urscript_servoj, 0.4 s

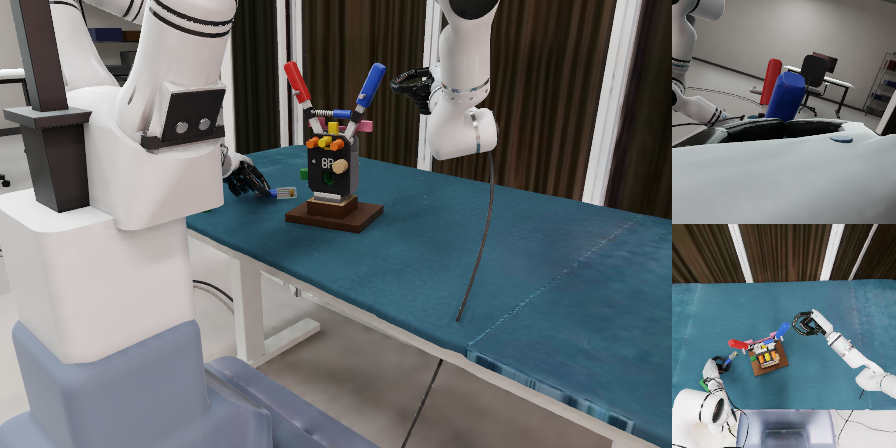R joints 60 -87 -2 -57 -80 69 80, 494 -58 285, -22 97 14, 95 18 27, 0, tips -6 103 108, -25 106 143, -24 69 86, -40 74 73, -55 78 62. L joints -89 -115 34 -77 -40 71 -43, 452 256 15, 55 -49 -68, 66 75 -1, 18, tips -13 97 117, 3 116 149, 10 72 83, 28 75 80, 45 79 71. Camera -314 -648 377, 70 63 -35, 67 -74 0
servoj([1.0432, -1.5213, -0.0293, -1.0023, -1.3970, 1.2077, 1.4038]) # right
rq_move(255) # right
set_thumb([-0.006, 0.103, 0.108]) # right
set_index([-0.025, 0.106, 0.143]) # right
set_middle([-0.024, 0.069, 0.086]) # right
set_ring([-0.040, 0.074, 0.073]) # right
set_little([-0.055, 0.078, 0.062]) # right
servoj([-1.5478, -2.0048, 0.6001, -1.3414, -0.6916, 1.2334, -0.7565]) # left
rq_move(211) # left
set_thumb([-0.013, 0.097, 0.117]) # left
set_index([0.003, 0.116, 0.149]) # left
set_middle([0.010, 0.072, 0.083]) # left
set_ring([0.028, 0.075, 0.080]) # left
set_little([0.045, 0.079, 0.071]) # left

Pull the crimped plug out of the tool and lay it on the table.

set_thumb([-0.006, 0.103, 0.109]) # right
set_index([-0.025, 0.105, 0.143]) # right
servoj([-1.5442, -2.0126, 0.6020, -1.3341, -0.6927, 1.2320, -0.7557]) # left
rq_move(178) # left
